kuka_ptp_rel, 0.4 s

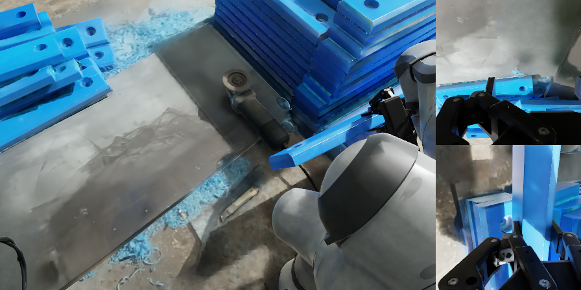R joints -56 -35 -18 -165 34 134 -2, 207 -574 209, 57 5 -82, 82 -5 57, 34. L joints 2 -64 8 -162 4 125 8, 343 316 365, 46 -1 -89, 3 100 1, 88. Camera -86 37 937, 48 -29 -83, -52 -86 0

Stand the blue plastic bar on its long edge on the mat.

R: PTP_REL {A1 -3.17, A2 -12.03, A3 15.61, A4 -5.56, A5 -4.80, A6 -3.49, A7 20.93}
R: GRIP(0.3)
